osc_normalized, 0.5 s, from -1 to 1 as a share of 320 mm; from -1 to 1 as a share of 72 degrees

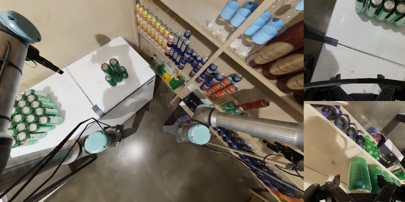R -111 -949 55, 57 -11 -82, 20 98 0, 88. L 430 543 305, 0 0 -100, 55 84 0, 87. Camera 76 2 768, 27 -5 -96, -6 -100 3

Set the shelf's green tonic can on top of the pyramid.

[0.086, -0.017, -0.028, -0.003, 0.000, 0.094, -1.00, 0.000, 0.000, 0.000, 0.000, 0.000, 0.000, -0.99]
